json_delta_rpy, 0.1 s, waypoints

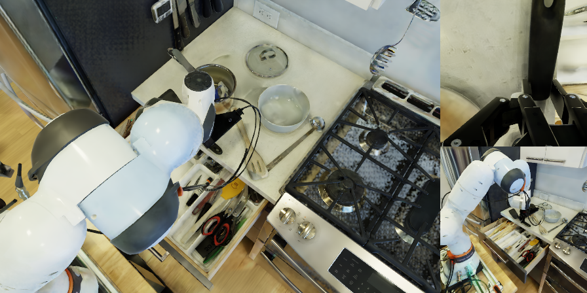R 585 100 26, 6 14 -99, -100 5 -5, 26. Camera 232 -321 979, 34 31 -89, 68 -74 0

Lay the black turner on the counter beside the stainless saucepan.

{"arm": {"position": {"x": 9.5, "y": 1.3, "z": -6.3}, "rotation": {"roll": -0.5, "pitch": -1.0, "yaw": 0.6}, "grip": 0.00}}
